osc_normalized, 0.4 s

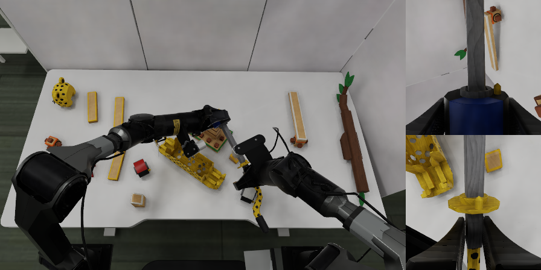R 227 -137 161, 29 19 -94, 50 -87 -2, 15. L 370 -52 196, 32 -88 -34, 7 38 -92, 52. Camera 4 -2 856, 43 -1 -90, 2 -100 2

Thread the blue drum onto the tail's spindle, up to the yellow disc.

[0.000, 0.000, 0.000, -0.001, -0.001, 0.004, 1.00, -0.056, -0.030, -0.017, 0.000, 0.000, 0.000, 0.77]
